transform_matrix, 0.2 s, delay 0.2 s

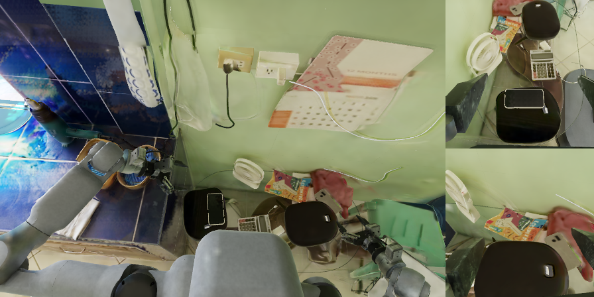R 302 -468 388, 77 27 -57, 35 -94 2, 88. L 371 179 527, 9 -76 -65, -99 -13 0, 88. Camera 33 41 1440, 46 1 -89, 8 -100 2
right matrix: 0.532 0.350 0.771 0.302 0.219 -0.936 0.274 -0.468 0.818 0.023 -0.575 0.388; gripper: 0.088
left matrix: 0.084 -0.992 0.093 0.371 -0.642 -0.126 -0.756 0.179 0.762 0.004 -0.647 0.527; gripper: 0.088

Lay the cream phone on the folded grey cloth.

left matrix: -0.181 -0.970 -0.164 0.364 -0.732 0.244 -0.636 0.117 0.657 0.005 -0.754 0.479
